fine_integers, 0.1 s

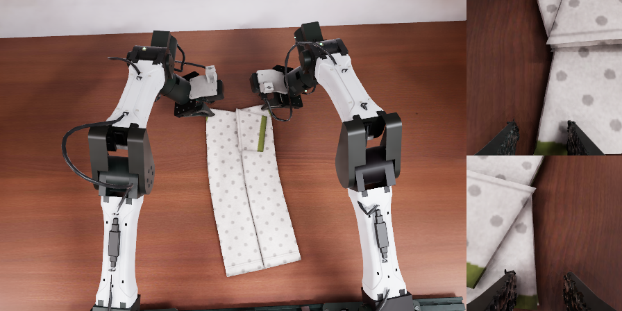R 519 -61 26, 3 63 -78, 97 15 16, 30. L 508 79 21, -1 -61 -79, -100 5 -2, 31. Camera 22 24 895, 37 0 -93, -3 -100 -1
51862,-6081,2556,-16602,-20523,-7589,2989,50758,7922,2147,17908,-18933,6325,3097

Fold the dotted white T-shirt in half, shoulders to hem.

51780,-6112,2515,-16665,-20659,-7505,2968,50749,7926,2157,17908,-18932,6324,3012
